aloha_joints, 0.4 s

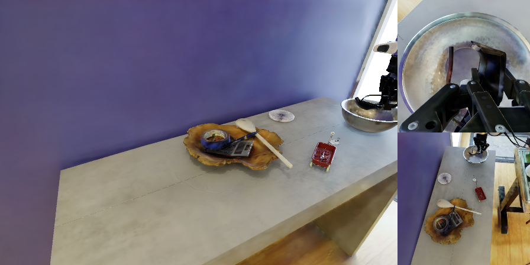R joints -35 7 15 -150 -7 156 -61, 401 -145 106, -3 0 -100, -74 68 2, 31. Camera 136 757 436, 74 -41 -54, -50 -87 -2
[-0.614, 0.124, 0.257, -2.616, -0.120, 2.727, -1.062, 0.36]

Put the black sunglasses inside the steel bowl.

[-0.602, 0.265, 0.207, -2.601, -0.208, 2.869, -1.024, 0.00]
